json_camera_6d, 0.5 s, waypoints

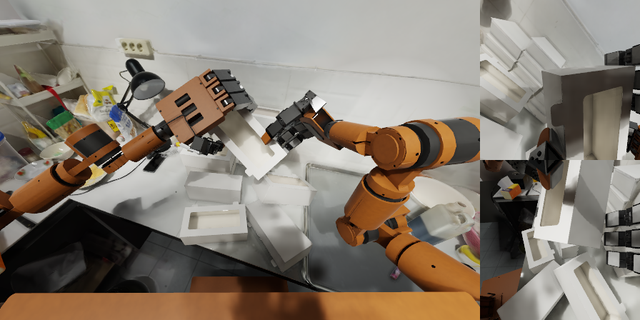R 99 -54 508, -80 59 12, -43 -41 -81, 97, tips -129 -38 143, -203 -147 123, -180 -178 120, -154 -204 107. L -50 -96 523, 4 20 98, 18 -96 19, 96, tips -129 43 141, -196 162 117, -166 186 119, -135 208 108. Base. Head 0 45. Camera 708, 0 -72 -70
{"right": {"position": [0.099, -0.054, 0.508], "rotation": [0.425, 0.698, -0.577, -0.426, -0.409, -0.807], "gripper": 0.097, "thumb": [-0.129, -0.038, 0.143], "index": [-0.203, -0.147, 0.123], "middle": [-0.180, -0.178, 0.120], "ring": [-0.154, -0.204, 0.107]}, "left": {"position": [-0.050, -0.096, 0.523], "rotation": [-0.982, -0.172, 0.078, 0.184, -0.964, 0.194], "gripper": 0.096, "thumb": [-0.129, 0.043, 0.141], "index": [-0.196, 0.162, 0.117], "middle": [-0.166, 0.186, 0.119], "ring": [-0.135, 0.208, 0.108]}, "base": [0.000, 0.000, 0.000], "head": [0.000, 0.785]}

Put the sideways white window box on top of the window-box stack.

{"right": {"position": [0.171, -0.127, 0.490], "rotation": [0.421, 0.703, -0.573, -0.418, -0.411, -0.810], "gripper": 0.057, "thumb": [-0.132, -0.050, 0.134], "index": [-0.158, -0.115, 0.133], "middle": [-0.134, -0.142, 0.130], "ring": [-0.112, -0.170, 0.118]}, "left": {"position": [-0.050, -0.096, 0.523], "rotation": [-0.982, -0.172, 0.077, 0.184, -0.964, 0.194], "gripper": 0.096, "thumb": [-0.129, 0.043, 0.141], "index": [-0.196, 0.161, 0.116], "middle": [-0.166, 0.187, 0.118], "ring": [-0.135, 0.208, 0.108]}, "base": [0.000, 0.000, -0.002], "head": [0.000, 0.784]}
